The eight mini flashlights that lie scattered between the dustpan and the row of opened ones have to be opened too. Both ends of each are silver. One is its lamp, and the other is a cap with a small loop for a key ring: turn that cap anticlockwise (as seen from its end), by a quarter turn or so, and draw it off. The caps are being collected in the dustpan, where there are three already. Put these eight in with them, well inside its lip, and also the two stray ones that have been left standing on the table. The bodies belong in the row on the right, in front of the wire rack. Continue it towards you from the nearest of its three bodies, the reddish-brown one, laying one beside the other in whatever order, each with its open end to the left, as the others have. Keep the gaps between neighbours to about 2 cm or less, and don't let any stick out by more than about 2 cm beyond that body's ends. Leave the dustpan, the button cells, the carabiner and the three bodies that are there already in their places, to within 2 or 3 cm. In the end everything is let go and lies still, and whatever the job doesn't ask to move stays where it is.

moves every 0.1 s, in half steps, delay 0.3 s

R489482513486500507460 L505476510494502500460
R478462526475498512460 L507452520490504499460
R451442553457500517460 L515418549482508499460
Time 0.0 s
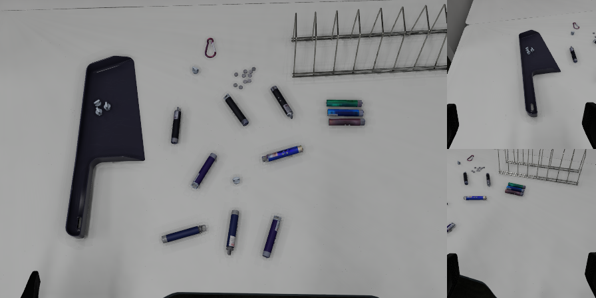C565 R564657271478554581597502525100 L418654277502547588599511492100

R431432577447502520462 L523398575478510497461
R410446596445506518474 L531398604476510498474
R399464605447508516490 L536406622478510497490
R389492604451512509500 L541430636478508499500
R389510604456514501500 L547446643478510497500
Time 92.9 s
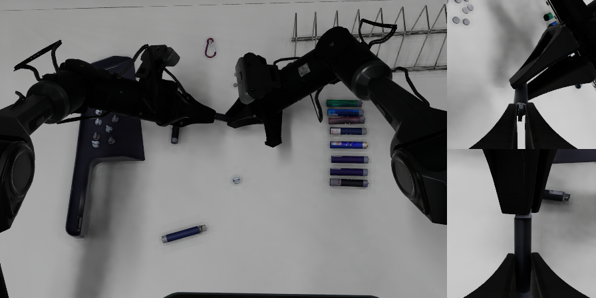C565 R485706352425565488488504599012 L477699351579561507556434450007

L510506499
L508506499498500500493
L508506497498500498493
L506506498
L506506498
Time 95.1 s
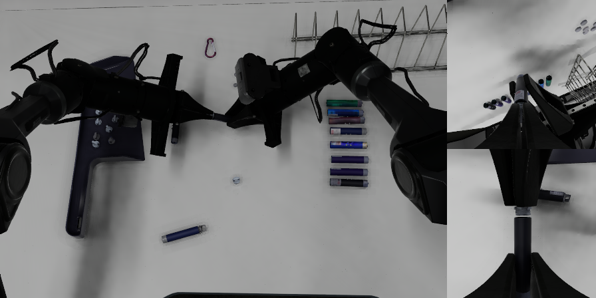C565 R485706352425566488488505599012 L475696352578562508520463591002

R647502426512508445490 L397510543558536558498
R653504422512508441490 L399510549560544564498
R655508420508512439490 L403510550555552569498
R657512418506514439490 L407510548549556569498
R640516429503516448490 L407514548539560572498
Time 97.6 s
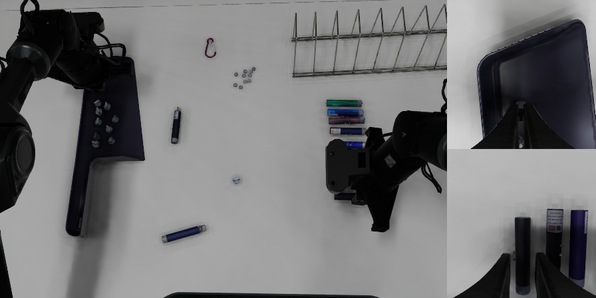C565 R535711319479598499505503600020 L425712376502598517600499494013

R351472466505474488500 L496462498
R351484466505480486500 L496456500500500500517
R354490468507484486500 L494458500500500502517
R354494468507488488500 L494472500500500502509
R352496470509488489500 L496484498
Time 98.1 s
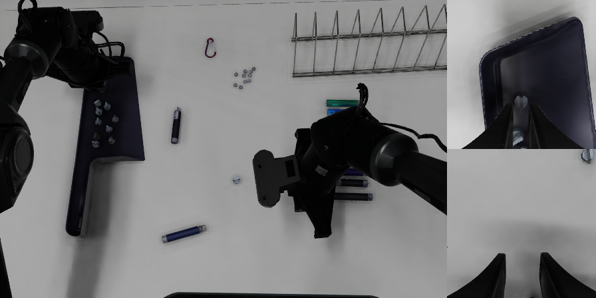C565 R505703313484599498487500599027 L425708376502599517600499494020

R354500472509490489500 L496492498
R358504473509492491500 L496494498
R393514481507494491500 L496494498
R423522489506496494500 L496494498
R464520498504498494500 L496494498
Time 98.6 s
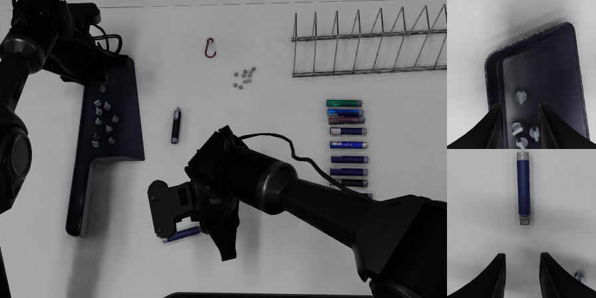C565 R472701306489599502477495597027 L425705376502599517600499494029

R490514507 L498498498
R503508510
R505506512
R503506512
R503506510
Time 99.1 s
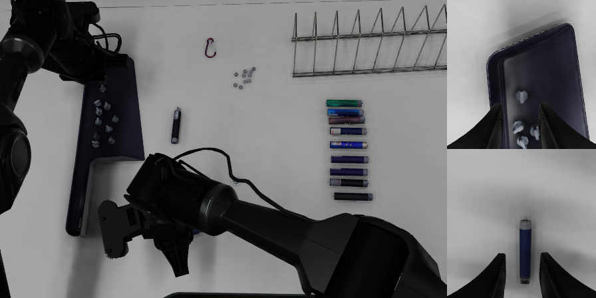C565 R462703303491600503475495597027 L424705376502599517600499494029

R505506510
R505506510
R505506510
R505506510
R505506510
R505506510
R505506510
R505506510
R503506508
R502504506
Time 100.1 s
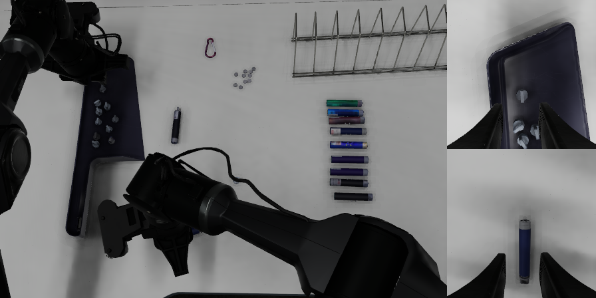C565 R462703303491600503475495597027 L424705376502599517600499494029

R500502504
hold
hold
hold
hold
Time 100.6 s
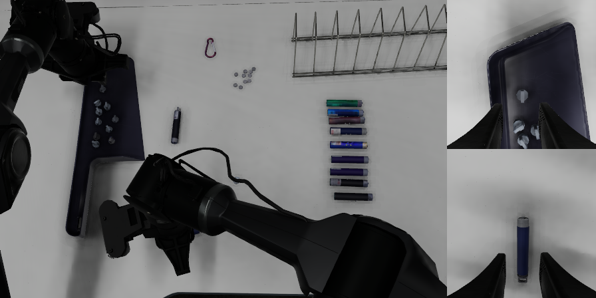C565 R462704304492600504475494597027 L424705376502599517600499494029

R500526504
R500552506500502500500
R500570506
R499576508500504500500
R498562506
R496546504
R498524502500500502473
R500520502500500502473
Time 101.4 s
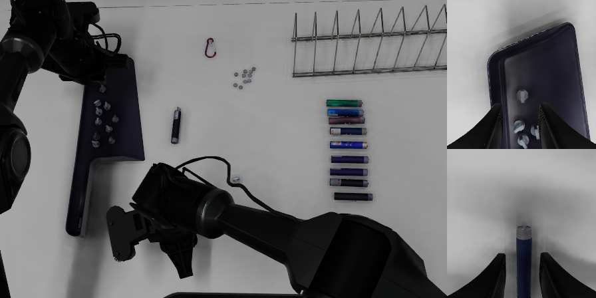C565 R463716304494600504476495597027 L424705376502599517600499494029

R502518500500500500487
R504518500500500498489
R511496507500506500489
R515472517498512500489
R526466536495546508490
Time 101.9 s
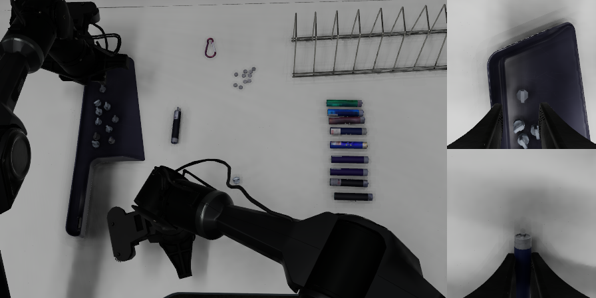C565 R462716305492600505477494597012 L424705376502599517600499494029

R533458552491576519490
R536460558488598527490
R532468556486606531490
R525476552482608533490
R521480551480608535490
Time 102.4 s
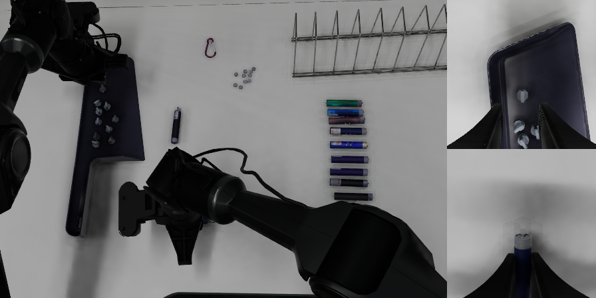C565 R468712312489599505511496599012 L424705376502599517600499494029

R521482549478606537490
R519482549476606538490
R519482549474604538490
R519482549472604538490
R519484549471604540490
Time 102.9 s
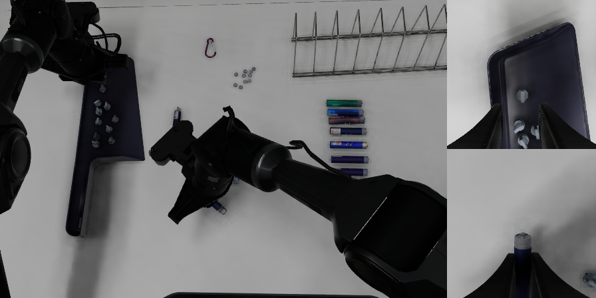C565 R474710322473596507575516564012 L424705376502599517600499494029

R519484549469604540490
R521484551467602542490 L523492486503500492500
R523484551465600542490 L546486473507500486500
R523482553463598545490 L589476454516496467500
R526484554461598545490 L625466446521494451500
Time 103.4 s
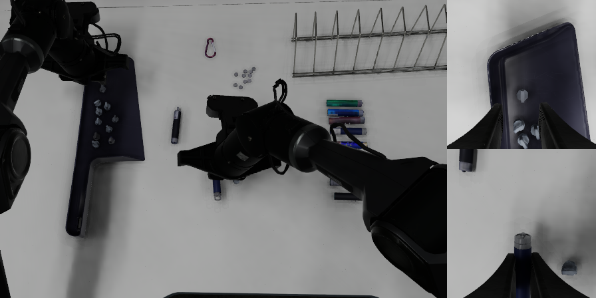C565 R479709332459590513590543493012 L424704375502599516600499494029

R528484556457596547490 L650462440520492435500
R530484560457596547490 L656460440517490427500
R532486562455592547490 L659462441509490421500
R534492564455588547490 L657464442503492422500
R532498554462570539490 L649472450497498430500
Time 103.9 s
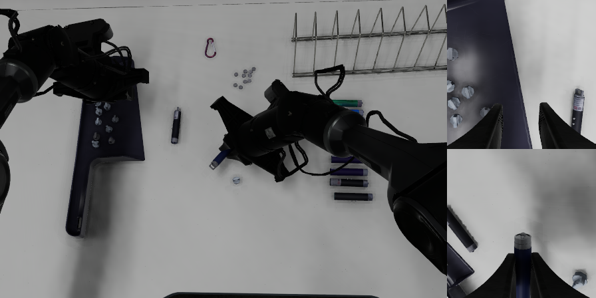C565 R485708342445581522548551429012 L445699361532591525595468497029

R529504542472554530490 L641480457494502438500
R518504523483532517490 L612494473493506458500
R509502509493516509490 L591510482492508470500
R502504502496508502490 L562520492493508484500
R502504498 L544520501497506492500
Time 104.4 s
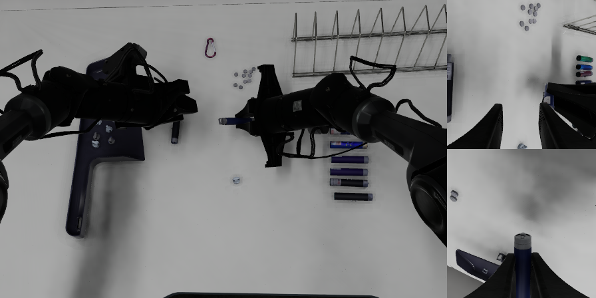C565 R490706353439573531498538407012 L473693351568569525571430500029

R502504498 L528512504
R502504498 L518506505
R502504498 L512502505
R502504498 L510502505
R502504498 L510502503
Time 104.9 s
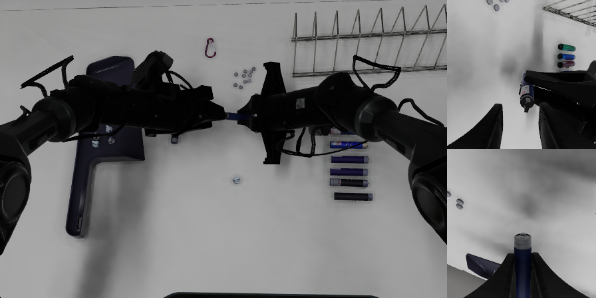C565 R490706354439572532494536407012 L480697350572566521567426499029

R502504498 L510502503
R502504496 L508502503
R502504496 L508502503
R502504498 L508502503
R502504498 L508502503
R502504498 L508502503
R502504498 L508502503
R502504498 L506502502
R500504498
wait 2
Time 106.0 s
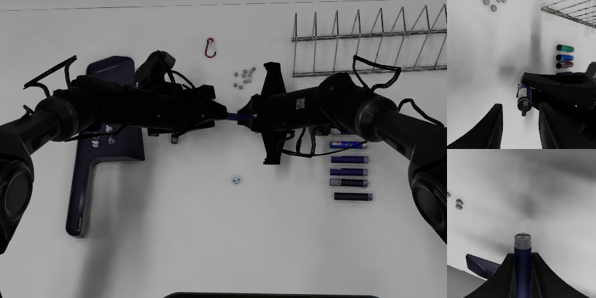C565 R490706354439572532494536407012 L481697350573565521567425499029

hold
hold
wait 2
L504500502504504502500
L506502504508510505500
L508502503512512507500
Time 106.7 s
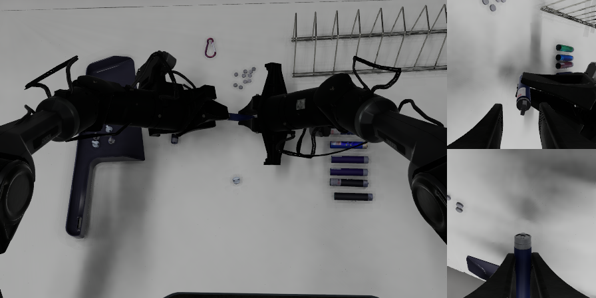C565 R491707354439573532494536407012 L482697350573565521567425499029

L506504504513512509500
L500506500509508507479
L498506500504506506479
L496506500502502504490
L498502498
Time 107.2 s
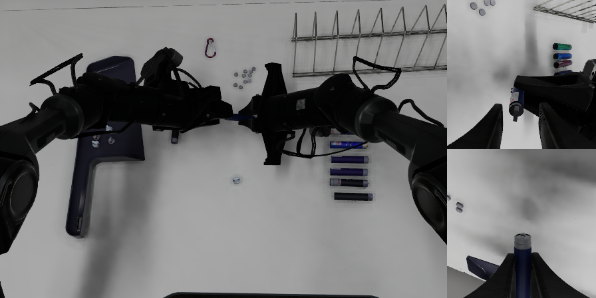C565 R491707354439573532494536407012 L484697351573565521568427491019

hold
hold
hold
hold
hold
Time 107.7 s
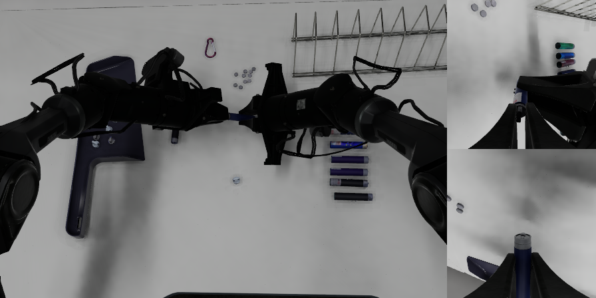C565 R491707354439573533494536407012 L483697351572566521569428490007

hold
L500504500
L504506500
L506508502
L508510501
L506508502
L504506504
L504504506500500500493
L504504506500500500493
L504500504
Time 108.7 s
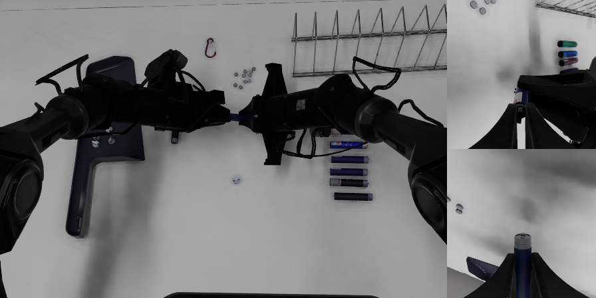C565 R491707354440573533494536407012 L484698351572566520569429489007

hold
hold
L500498502477480491498
L498496500459462487498
L496494500428436477498
L494494500410416470498
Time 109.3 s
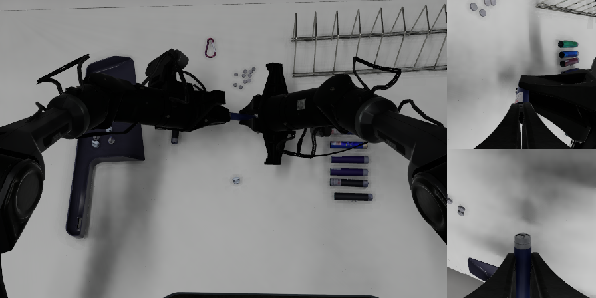C565 R491707354440573533493537407012 L484699351572567520569429489003

L494494500398406467498
L494494500396402467498
L492492501394402467498
L492490501396402467498
R502496502 L490488501410414472498
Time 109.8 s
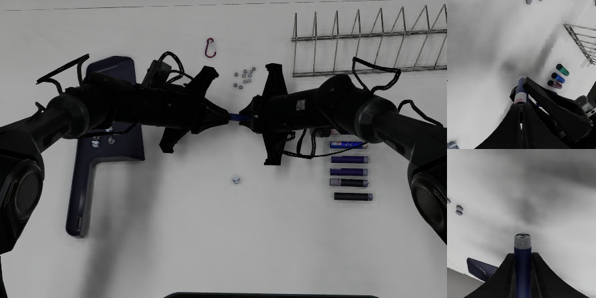C565 R491707354440573533493536407012 L484698351572566520543434562002

L486486499424428477498
R504500502 L480480497455456485498
R506502504 L474474494477478491498
R529502488496502494490 L458474499500494502498
R550500471491502489490 L442476504511502511498
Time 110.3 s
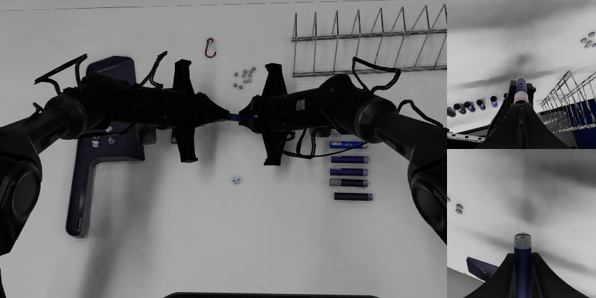C565 R491707354440573533493536407012 L483697351572567521488482598002

R588500436482506471490 L419488517530518530498
R616498412473508456490 L404496530549536549498
R637500393462508442490 L394506541560554566498
R647502382456510435490 L393508551565566576498
R652508378454512433490 L397510553557578578498
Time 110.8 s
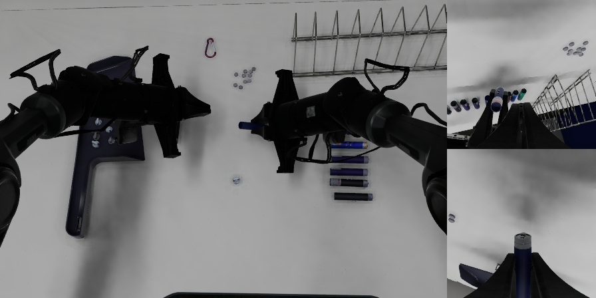C565 R501706345449582528497530405012 L472694353565572525497470595002

R652510376454514433490 L399510551551584581498
R627512393461514448490 L399518549539590580498
R606514411469512460490 L399526543529594580498
R574520439480510475490 L397532543517596577498
R554526460489508485490 L395532543509596576498
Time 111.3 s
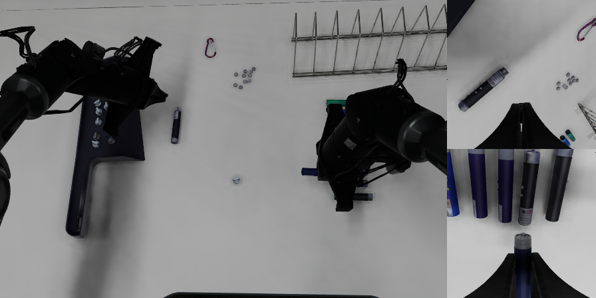C565 R528705321488599501498501400012 L454696363538588529564453560002

R533532480493506490490 L402532540500582564498
R520536493498504496490 L410534536495570552498
R510538499 L431536525494546536498
R510542499 L449536515493530522498
R510542497 L468534508497514512498
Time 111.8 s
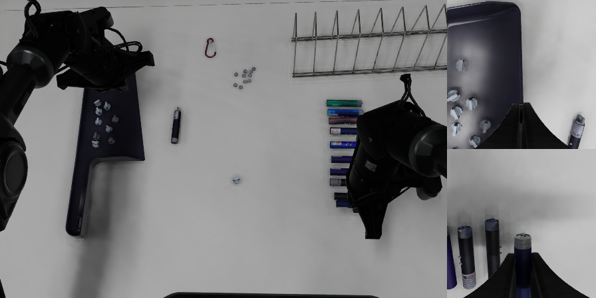C565 R537709313498600493495493400012 L436702371510597520599490503002

R508540497 L482532503498504506498
R508532497 L488528503
R508524497 L490530503
R508516497498502498514 L490528503
R510512497498502498508 L490524501
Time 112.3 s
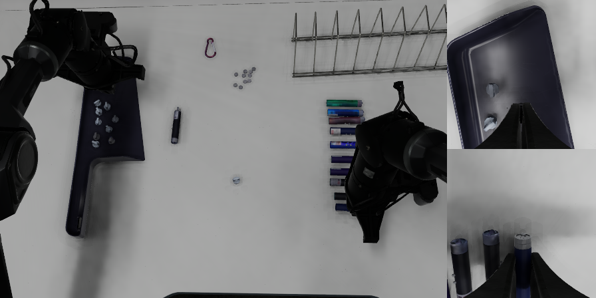C565 R537715313498600493494493400012 L431708373503599517599499489002

R510498495498502498505 L490518501
R508484495 L490514501
R498472500500488498500 L490510503500500500514
R488460505502474498500 L490506503500500500511
R465462518508440497508 L492496501500500500507
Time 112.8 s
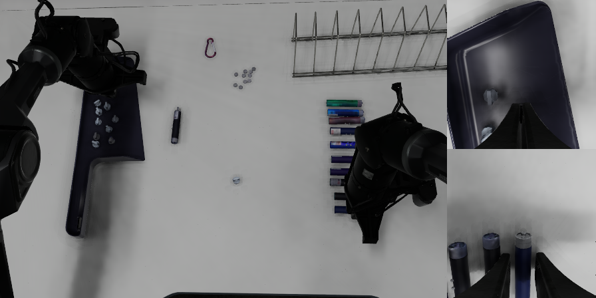C565 R537715313498600493494493400020 L431712373503599517599499490002

R445466524512410497508 L490482503
R434474528514386497500 L490470503
R430482531516374495500 L490458503
R434490530515368491500 L492452503502498500517
R436496530515366487500 L490454505502498500517
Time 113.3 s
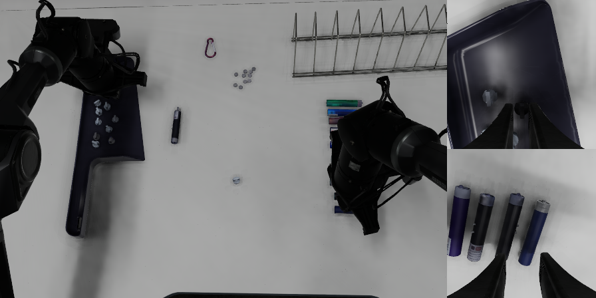C565 R529707317499600499536500407027 L431712373503599516599499489013

R438498530517366483500 L490466503502498500509
R438498530517368481500 L490480503
R440498530519368479500 L490488503
R438498532519368477500 L492490503
R440500534520368473500 L492490503
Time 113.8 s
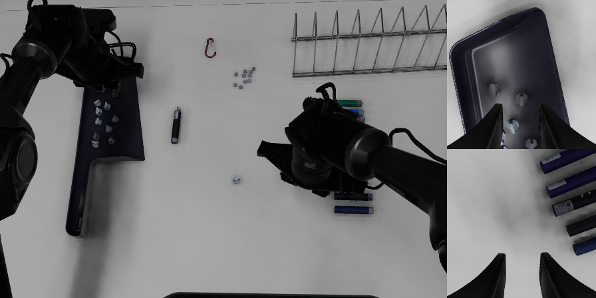C565 R514704323500599511596503473027 L431706373503599516599499488029

R436500536522368470500 L492490503
R436500538522370468500 L490490503
R432498539524370466500 L492490503
R432498539524370462500 L492490503
R430498539525372460500 L494492502
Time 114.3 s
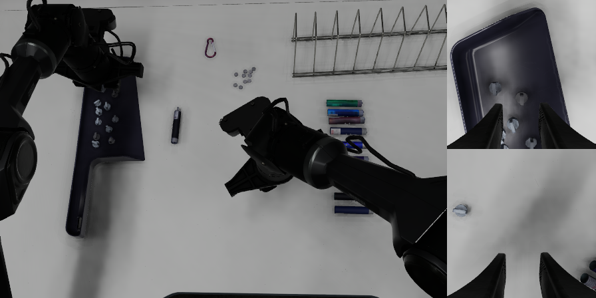C565 R503703327501598521584487553027 L430706373503599516599499489029

R428500539525372456500 L494492502
R428500539527374454500 L494492502
R424500539527376450500 L494492502
R422500539529378448500 L494492502
R419500541528380444500 L494494502
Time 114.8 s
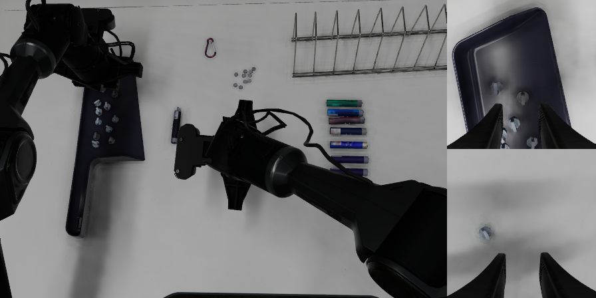C565 R487702335500593537496463593027 L430706373503599516599499489029

R417500544530380440500 L496496502
R417502544528390442500
R423506543528400442500
R442512536523426454500
R460516531518446463500
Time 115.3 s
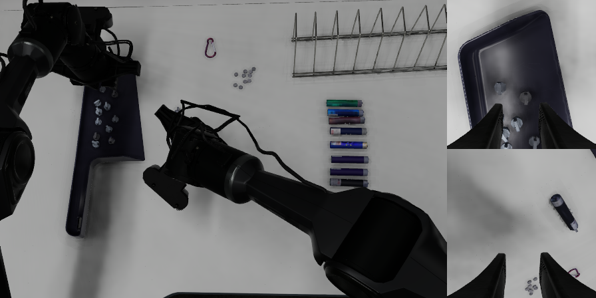C565 R470702343494586551418467547027 L429705373503599517599499489029

R481516519509472479500
R495510512505488488500
R500506506502496494500
R502504506
R500506504
